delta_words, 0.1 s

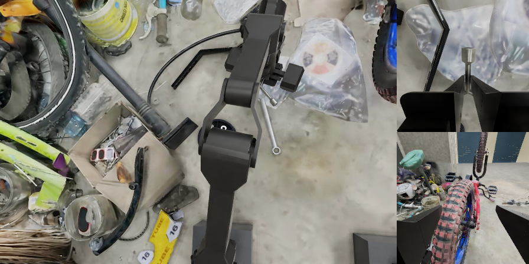R 291 195 167, 3 21 98, 100 2 -3, 86. L 15 695 278, 0 100 0, 91 0 -42, 7. Camera 743, -23 95 19, 97 23 0

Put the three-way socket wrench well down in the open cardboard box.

R right 0 L up 13 tipaway 0 close 7
